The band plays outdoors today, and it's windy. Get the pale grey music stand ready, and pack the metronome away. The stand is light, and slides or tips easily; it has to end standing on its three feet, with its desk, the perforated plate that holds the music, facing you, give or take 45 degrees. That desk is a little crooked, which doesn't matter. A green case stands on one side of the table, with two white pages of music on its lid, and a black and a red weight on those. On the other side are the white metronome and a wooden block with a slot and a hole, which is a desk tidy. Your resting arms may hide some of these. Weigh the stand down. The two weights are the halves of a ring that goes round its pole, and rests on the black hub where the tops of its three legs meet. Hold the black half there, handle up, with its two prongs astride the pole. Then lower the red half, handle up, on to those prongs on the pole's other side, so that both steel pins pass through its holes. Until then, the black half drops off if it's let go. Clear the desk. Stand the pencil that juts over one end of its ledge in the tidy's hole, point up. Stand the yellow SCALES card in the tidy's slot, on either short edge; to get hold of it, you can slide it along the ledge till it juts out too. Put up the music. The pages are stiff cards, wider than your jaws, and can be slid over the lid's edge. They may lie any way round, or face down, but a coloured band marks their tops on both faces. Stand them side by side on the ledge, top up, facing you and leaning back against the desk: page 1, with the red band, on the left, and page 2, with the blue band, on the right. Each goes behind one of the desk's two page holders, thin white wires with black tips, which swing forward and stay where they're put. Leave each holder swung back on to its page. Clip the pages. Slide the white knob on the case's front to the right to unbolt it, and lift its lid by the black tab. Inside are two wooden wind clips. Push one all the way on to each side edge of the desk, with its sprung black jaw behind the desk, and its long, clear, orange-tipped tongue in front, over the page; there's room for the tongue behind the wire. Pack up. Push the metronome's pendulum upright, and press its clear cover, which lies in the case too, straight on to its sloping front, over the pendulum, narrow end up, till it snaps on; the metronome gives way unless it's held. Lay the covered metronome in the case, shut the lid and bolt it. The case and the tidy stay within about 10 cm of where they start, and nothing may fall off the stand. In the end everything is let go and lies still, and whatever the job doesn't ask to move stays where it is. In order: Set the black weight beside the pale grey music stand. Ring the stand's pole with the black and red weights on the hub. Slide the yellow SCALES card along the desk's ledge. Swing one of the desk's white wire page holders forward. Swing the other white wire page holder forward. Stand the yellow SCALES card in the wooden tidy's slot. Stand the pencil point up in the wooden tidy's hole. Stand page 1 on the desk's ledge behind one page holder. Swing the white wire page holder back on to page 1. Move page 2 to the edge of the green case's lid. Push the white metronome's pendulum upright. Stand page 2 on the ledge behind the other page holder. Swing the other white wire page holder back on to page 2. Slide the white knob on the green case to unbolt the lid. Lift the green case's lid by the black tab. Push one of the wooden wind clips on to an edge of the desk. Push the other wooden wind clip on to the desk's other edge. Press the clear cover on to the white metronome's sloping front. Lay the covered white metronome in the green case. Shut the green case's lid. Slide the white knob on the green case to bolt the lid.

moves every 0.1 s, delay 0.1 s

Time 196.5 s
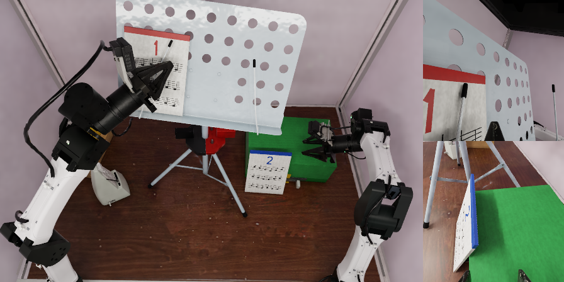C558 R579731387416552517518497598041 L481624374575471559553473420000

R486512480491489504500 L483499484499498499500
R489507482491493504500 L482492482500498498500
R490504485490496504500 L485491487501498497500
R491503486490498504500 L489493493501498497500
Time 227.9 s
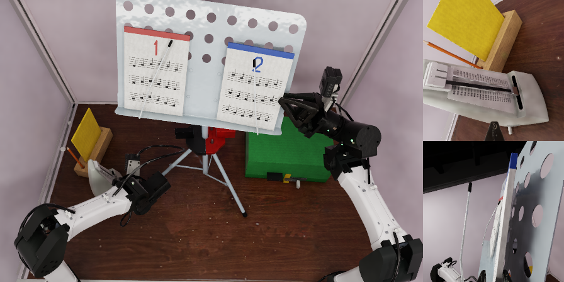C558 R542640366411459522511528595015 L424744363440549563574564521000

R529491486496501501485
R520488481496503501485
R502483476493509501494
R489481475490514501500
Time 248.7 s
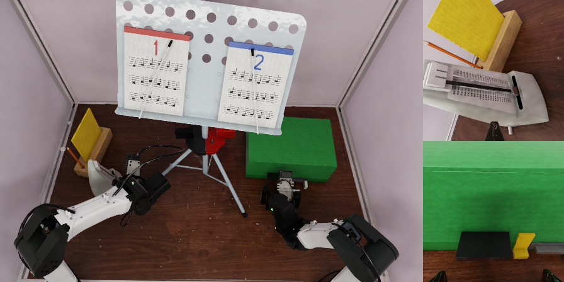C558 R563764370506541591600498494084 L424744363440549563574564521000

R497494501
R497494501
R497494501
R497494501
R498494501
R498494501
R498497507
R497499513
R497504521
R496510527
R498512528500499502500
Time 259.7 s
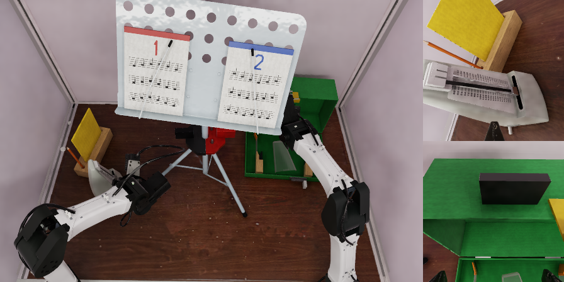C558 R559727423504560580600500494084 L424744363440549563574564521000

R481575486484501502500
R482576488484501501460
R483578488484500501460
R486571489485500500460
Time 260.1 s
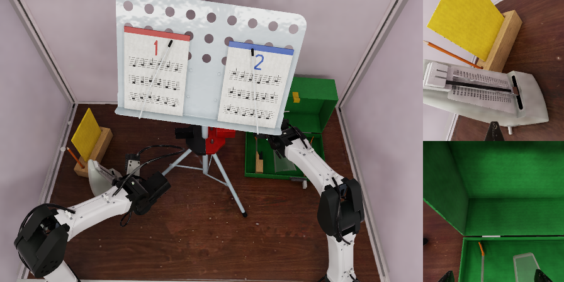C558 R554742418504569572600501493058 L424744363440549563574564521000

R487562490486500501482
R488552492488499501488
R489548492489499501500
R491543492490499501500
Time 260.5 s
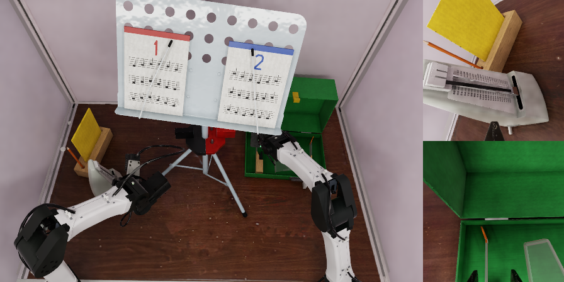C558 R551755416504575566600501492029 L424744363440549563574564521000

R493540492490499500500
R495535493491499500500
R496531494492498500500
R497528494492498500500
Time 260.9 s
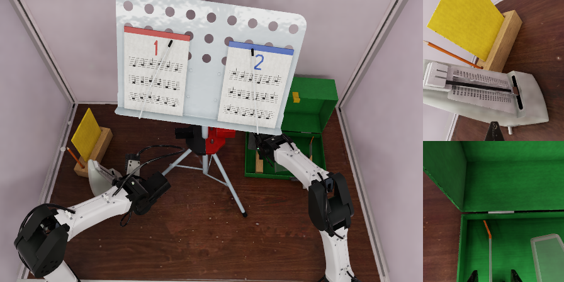C558 R550758415504576564600502492029 L424744363440549563574564521000

R498527494493498499500
R498527494493498499500
R498527494493499499500
R498526495493499499500
R498525495493499499500
R498525495493498499500
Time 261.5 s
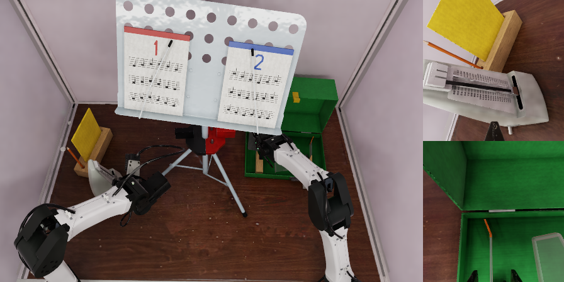C558 R549758415504577564600502492029 L424744363440549563574564521000

R498525495493498499500
R498525495493498499500
R498526495493498499500
R498526495493498499500
R499523495494498499500
R499518496495499499500
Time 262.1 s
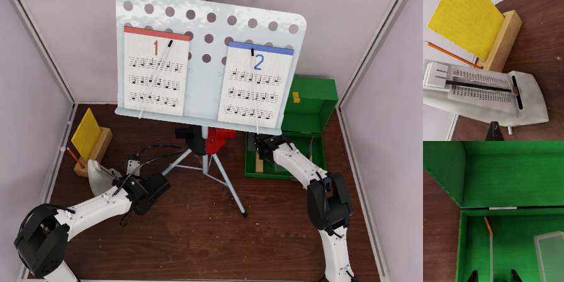C558 R549761415503578563600502492029 L424744363440549563574564521000

R499516496495499499500
R499516496495499499500
R500516496495499499500
R499516496495499499500
R499516496495499499500
R499516496495499499500
R499516496495499499500
R499516496495499499500
R500514496496499499500
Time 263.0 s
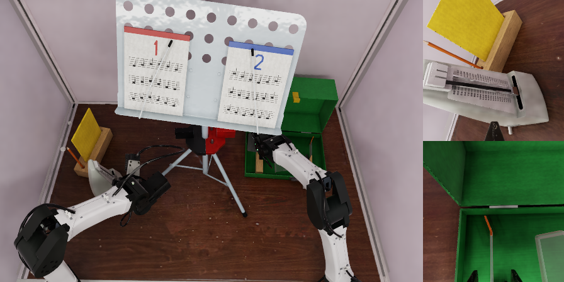C558 R549762414503579562600502492029 L424744363440549563574564521000

R500508497
hold
hold
hold
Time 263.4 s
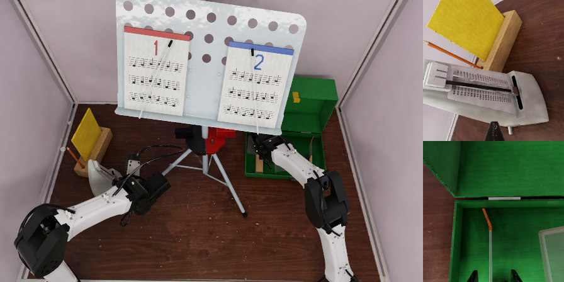C558 R549765413504580559600501493029 L424744363440549563574564521000

R497502502
R495506505500499499500
R495506505
R496504505
R498504508
R498504512
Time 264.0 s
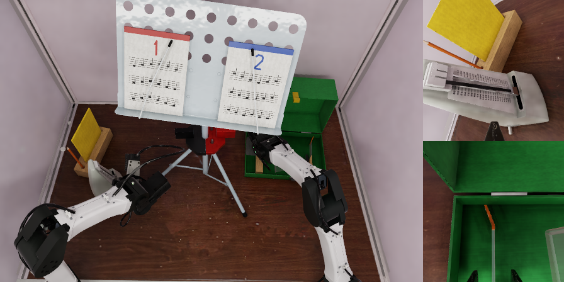C558 R548768414504581558600500493029 L424744363440549563574564521000

R499510516
R501516517
R502515517
R501509516
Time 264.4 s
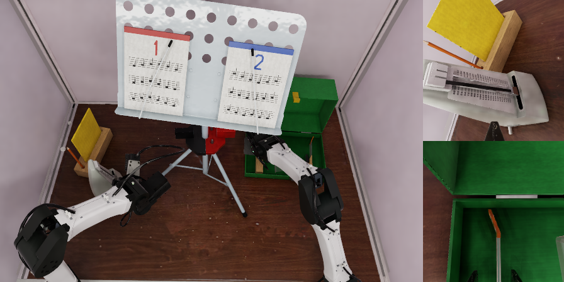C558 R547774416504582557600500493029 L424744363440549563574564521000

R502501514503499501500
R503496511503499501500
R504496510503500500472
R505496510503500500472
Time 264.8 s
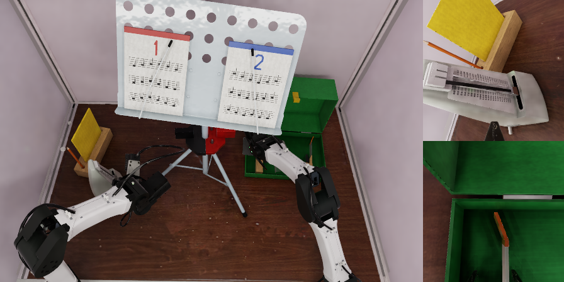C558 R546775417503582557600500494022 L424744363440549563574564521000

R505495510503500500485
R505496509
R505495509503501500500
R505496509503501500500
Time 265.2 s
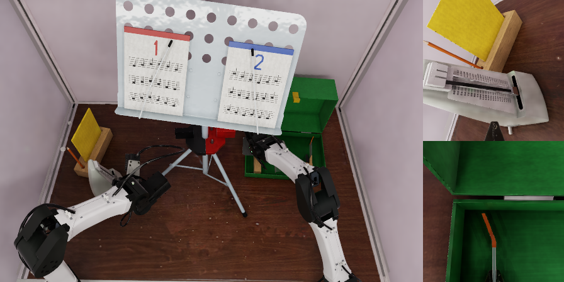C558 R546775417503582557600500495003 L424744363440549563574564521000

R505488509503501500498
R506480508503501500498
R505468508503501500498
R506459506
R507456505
R508455504
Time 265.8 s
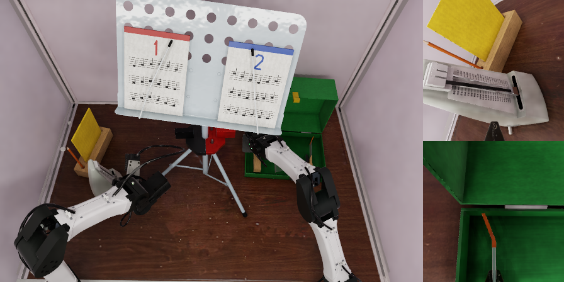C558 R545770419503582558600500495003 L424744363440549563574564521000

R508464502
R508470502
R508474502503501500498
R508474504504501501498
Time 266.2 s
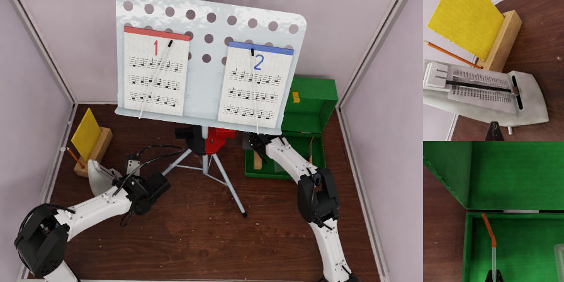C558 R545767418504583556600499495003 L424744363440549563574564521000

R507473505505501501498
R506473506505501501498
R506473506505501501498
R507473506505501501498
R506472507505501502498
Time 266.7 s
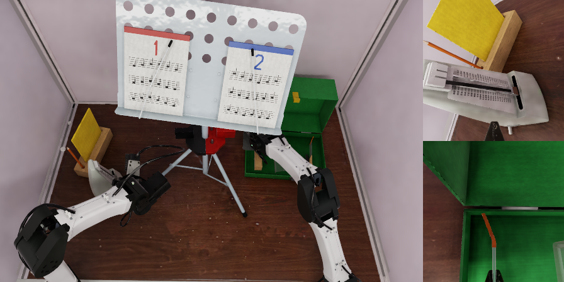C558 R546767418504583555600499495003 L424744363440549563574564521000

R506472507506501502498
R506472507506501502498
R506472507506501502498
R506472507506500502498
R506472507506501502498
R506474507505500501498
R505478506505500501498
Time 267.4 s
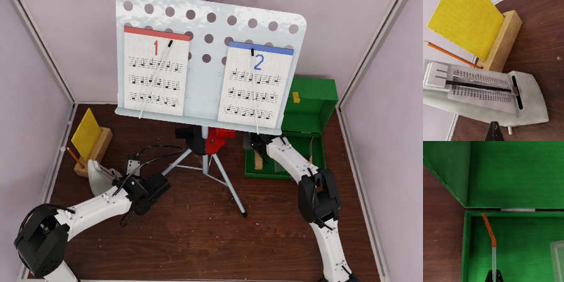C558 R546765418504583556600499494003 L424744363440549563574564521000

R505481506504500501498
R505481506504501501498
R505481506504501501498
R505481506504500501498
R505481506504500501498
R505481506504500501498
R505481506504501501498
R505481506504501501498
R505482505504500501498
R503482505504500501498
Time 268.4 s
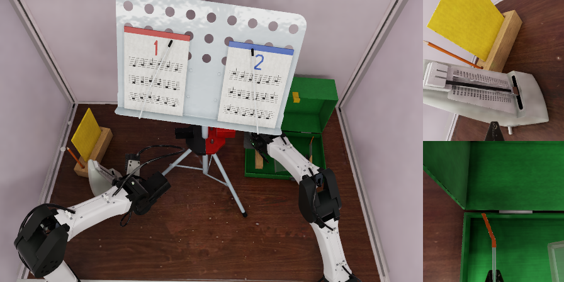C558 R546765418504582556600499494003 L424744363440549563574564521000

R503483504504500501498
R503484504503500501498
R503485504503500501498
R503486504503500501498
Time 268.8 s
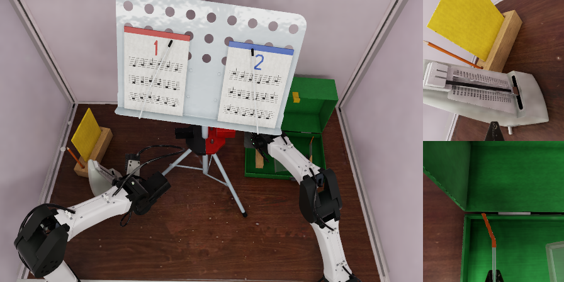C558 R547764418504582557600499494003 L424744363440549563574564521000

R503486504503500501498
R501472496507503508498 L512490497503502490500
R500459489510506515498 L524480493507503479500
R496440474515510526498 L541462487514506463500
R491424467519514536498 L556447483519508450500
R484420460521514543498 L565439482523509443500
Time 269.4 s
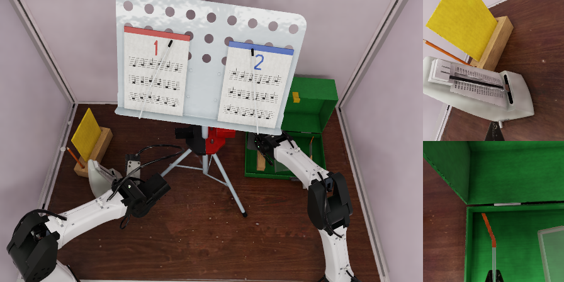C558 R548753410497578563598514488003 L431736359455555570587544522000

R477422458521513546498 L569438483524510440500
R469428456521511547498 L572441483524510440500
R466433455519510547498 L574442483524510439500
R472429461520512549498 L573443481523510439540
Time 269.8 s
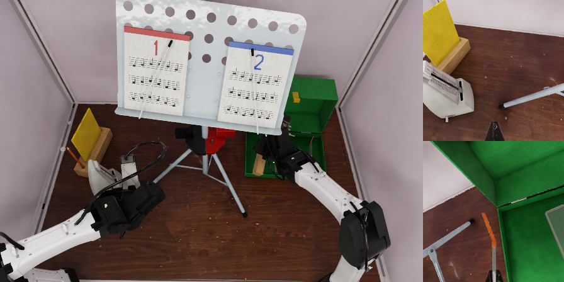C558 R545732397480561577586549484003 L448720353489552585599495516000

R480423466521515551498 L572442480522511439540
R489415476524520553498 L569438480520511439538
R496410482526524554498 L566432479518511438510
R491413486526524554498 L557431482515509442506
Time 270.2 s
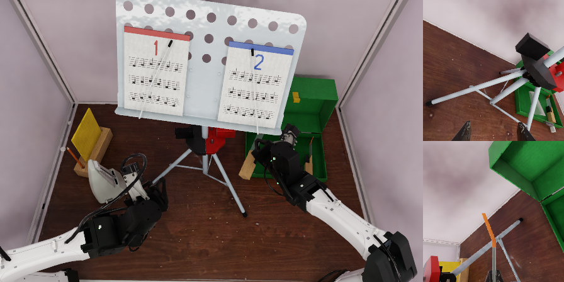C558 R538711384469532589555583489003 L468707346522532592583445499044

R486418487525523554498 L550432483513507446500
R477433486521520548498 L541442490511503454500
R472445485518517543498 L537452495509501460500
R471460488513513535498 L530459501507498465500
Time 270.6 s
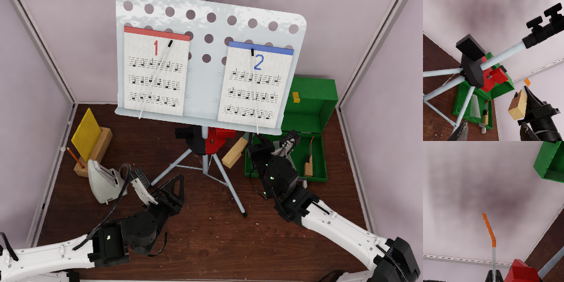C558 R531688378477498597513599505003 L483693341537508593552415487047

R473470487510511529498 L524460504506496468500
R480479488508508523498 L517463504505496472500
R482484488506507520498 L513470503505497477500
R486491491504505515498 L508477501504499483500
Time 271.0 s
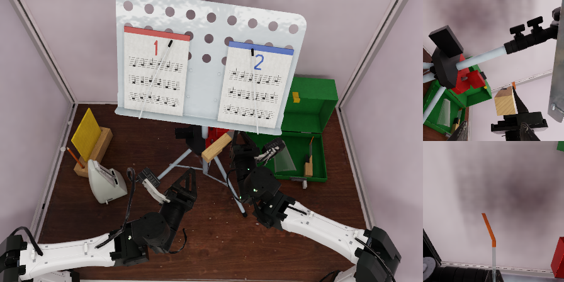C558 R521680374487484598490598515003 L490687343533496594532406485047

R487495493502504512498 L506481499503501488500
R491498496501502509498 L505483497502502491500
R493500498501501506498 L505484497502503493500
R494503500501500504498 L506487497502503494500
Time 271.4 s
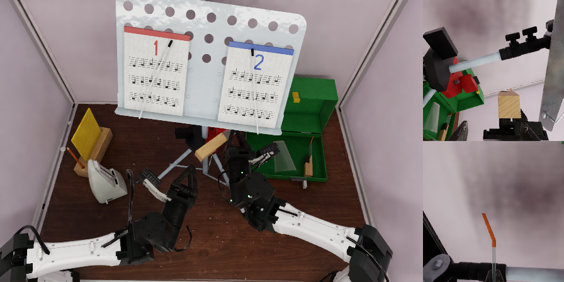C558 R519677371493480598482597518003 L490685344529493595526405485047

R493504501 L506488496502503495500
R492505501 L506488496502503495500
R492507501 L507489496502503495500
R492507501 L507489496502504495500
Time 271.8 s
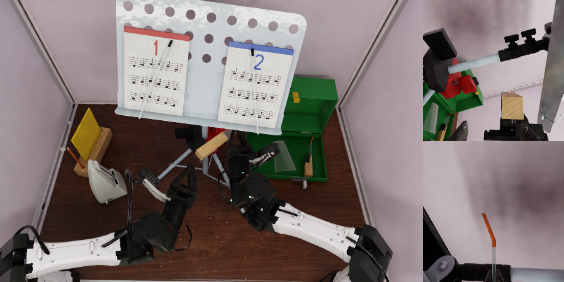C558 R519676371494479598480596519003 L490685344528493596525404485047

R491507501 L507489496502504495500
R491508501 L507489496502504495500
R491508501 L507490496502504496500
R491508501 L507490496502504496500
R491508501 L507490496502504496500
R491508501 L507490497502504496500
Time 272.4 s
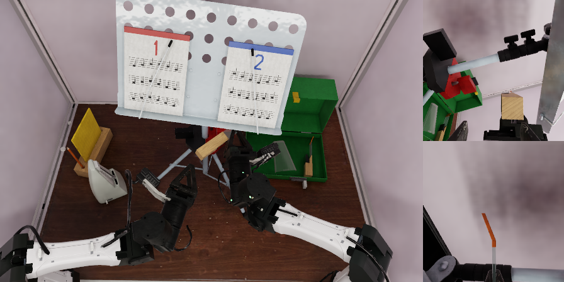C558 R519676371494479598479596520003 L490684344528492596524404485047

R492507501 L507490497502504496500
R495504500 L507490497502504496500
L507491497502504497500
R500497499 L508491497501504497500
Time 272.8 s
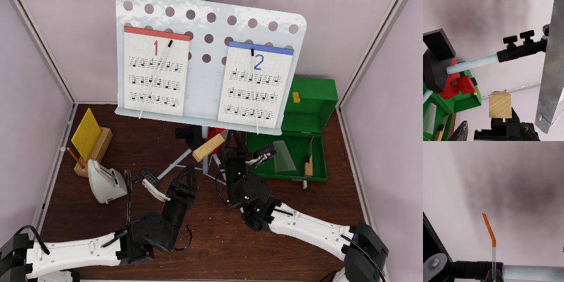C558 R517679372493480598480596519003 L490684344528492596523404485047

R500497499 L508492497501504497500
R500497499 L508492497501504497500
R500498499 L508495497501504498500
R500498499 L508495497501504499500
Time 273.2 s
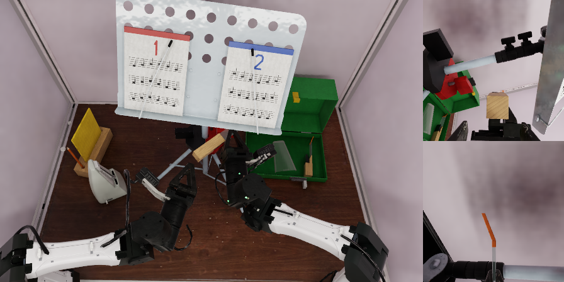C558 R517679372493480598480596519003 L490683344528491596522404485047

R500498500 L508495497501504499500
R500498500 L508496497501504499500
L508496497501504499500
R500498500 L508496497501504499500
R500498500 L512496501501504498500
R500498500 L516497506502505498500
L515498506501505498500
L510499505501504498500
L506495507501503498500
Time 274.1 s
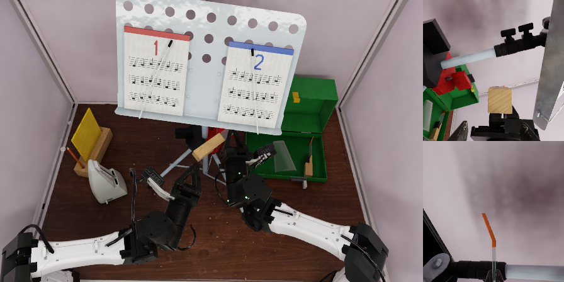C558 R517678371493479598479596519003 L494684344531491595522404484047

L505493511501502498500
L507492518501502498500
L510494522
L512497524
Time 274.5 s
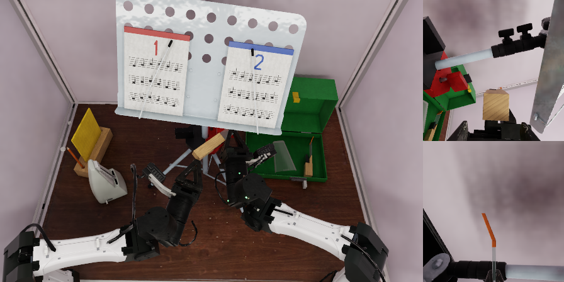C558 R517678371493479598479596519003 L494682347531490595519403483047

L512498524
L511499521501503501500
L510498519501503501500
L508499512
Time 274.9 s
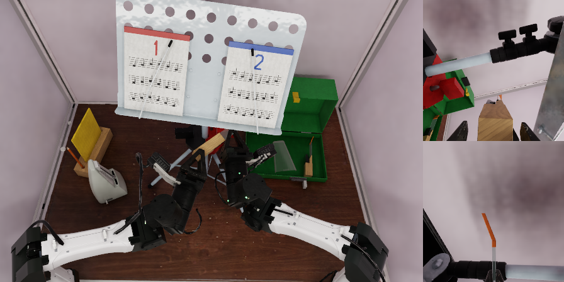C558 R517678371493479598479596519003 L496681353531489595519403483047

L506499507
L504499504500502501460
L503499503500502500460
L503499503500502500467
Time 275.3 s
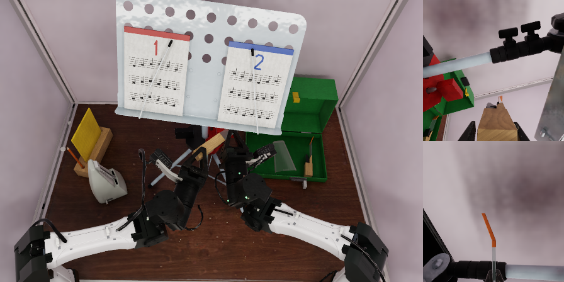C558 R517678371493479598479596519003 L498681355532489594519403483029

L503499503500502500475
L503499503500502500475
L503499503500502500475
L503499503
L503499503
L502500503
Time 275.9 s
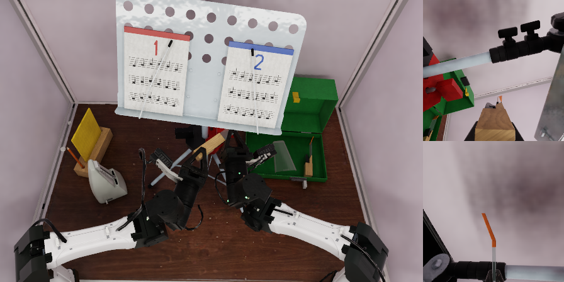C558 R517678371494479598479596519003 L498681355532490594519403483025

L502500503
L501500502
R498500499 L501500502
R498500499 L501500502
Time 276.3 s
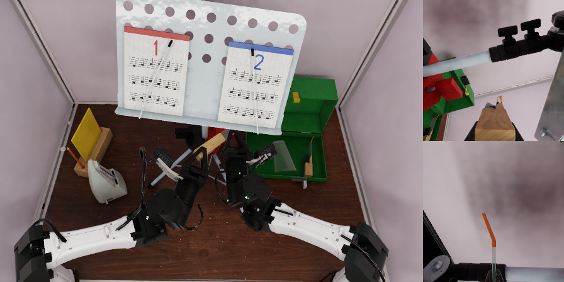C558 R518678372495480598479596519003 L498681355533490594520403483025

R498500500 L501500502
R498500500 L501500502
R498500499
R498500499
R497500499
R497500499
R497499499
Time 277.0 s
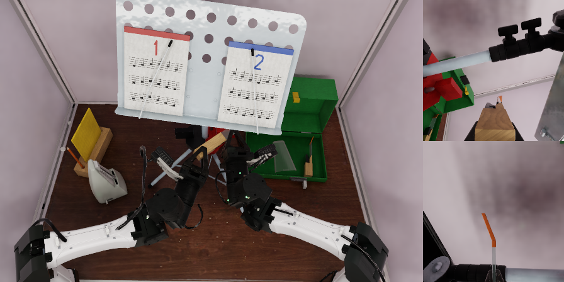C558 R518678372495480598479596519003 L498681356533490594519403482025

R497499499
R496500499500498500534
R496499498500498500534
R496500498500498500527
R496504499 L500495495
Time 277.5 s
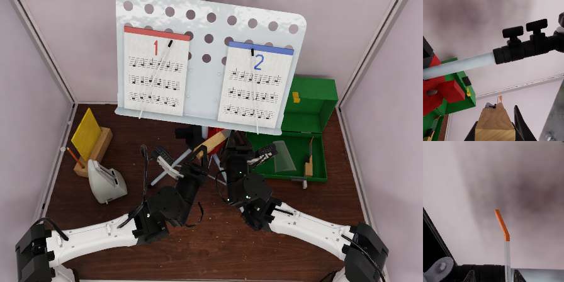C558 R518677372495479598477595520034 L498682358533491594520403483025

R497505500499499497500 L498493495
R499505501499500497500 L498494495
R499505501499500497500 L498494495
R499505501499500497500 L498494495
R499505501 L498494495
R499505501 L498494495
R499505501 L498494495
R500508488499500497500 L498494496
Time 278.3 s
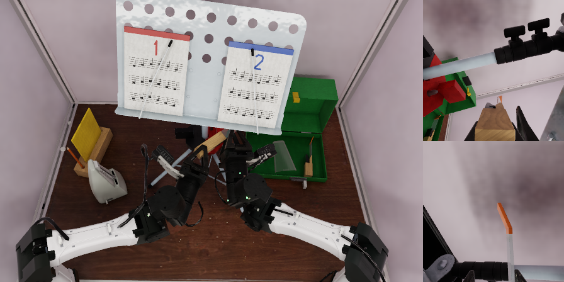C558 R518677371494478597476595520035 L498683358533491594520403483025

R501511475499500497500 L498494496
R506518460498500495500 L498494497
R513522450497500493500 L498494497
R531530466494500485500 L498494497
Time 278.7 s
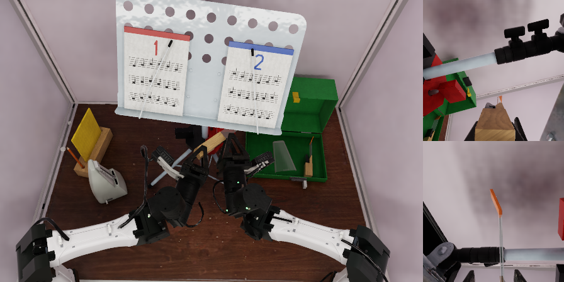C558 R515680364490479597477596518035 L498683357532491594520403484025

R546536485491500478500 L498494498
R558548507487499470500 L497495500
R561561519484497464500 L496495500
R557576525480493460500 L497495486506507507490
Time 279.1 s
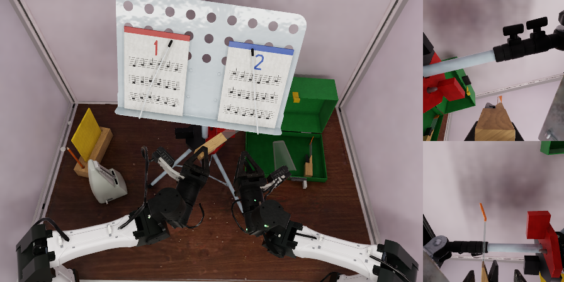C558 R527687357485487598493599512035 L499682357533490594519403483025

R552587524477490457500 L498496471510514514490
R549589524476488454513 L493492449517523520490
R550588522476486453513 L490486435523530523490
R551585521477485452508 L480471438524531517490
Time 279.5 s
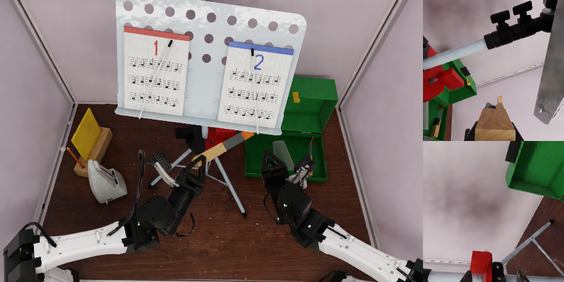C558 R546705367481512597527596494043 L497681347547488588527408473025

R553583520477484452500 L472459446524531510490
R553581517478484453500 L463452465520527503490
R553583516477484454500 L459457478517525502490
R553583514477484455500 L456466495514522503490
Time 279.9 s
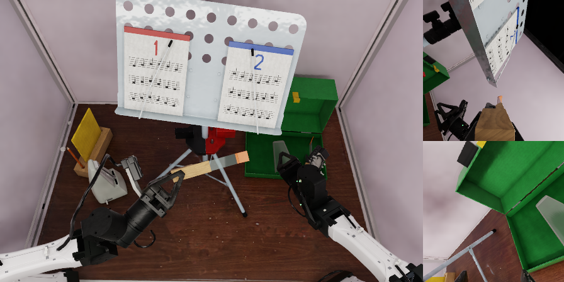C558 R563726376482540590563575479047 L484663331569469566515417446025

R554577513477485457500 L457473500512522505490
R552565513480486460500 L457473502510522507490
R549552515484487463500 L455468500510523507490
R543538515488488468500 L454464500511522509490
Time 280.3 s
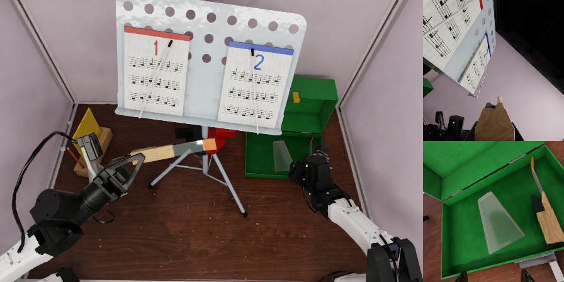C558 R579750380493566575588540473047 L465649335575459552507427432025

R539531514491490472500 L454465501512521512490
R534524512493492476500 L456469510511517515490
R531519510494494479500 L457470518510514516490
R528513509496496482500 L457477532508509516490
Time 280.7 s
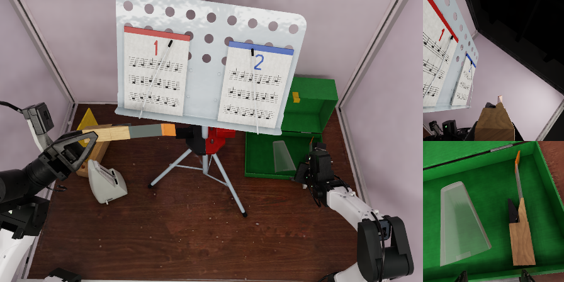C558 R588763384501575566597515482047 L443630339583457536506443418025

R526508507497498485500 L455483541507505516490
R522504504499500488500 L450491546507501514490
R519501502500502491500 L447496548506498511490
R517499501500503493500 L455502540506497508490
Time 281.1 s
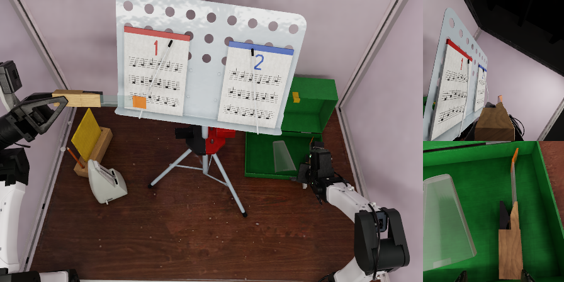C558 R591765386504577564599507486047 L429626355588466532513451414025

R516499501500503494500 L464506536505497506490
R515499501500504494500 L483511530502499502490
R516499501500504495500 L495512528
R515499501500504495500 L501512527497499497490
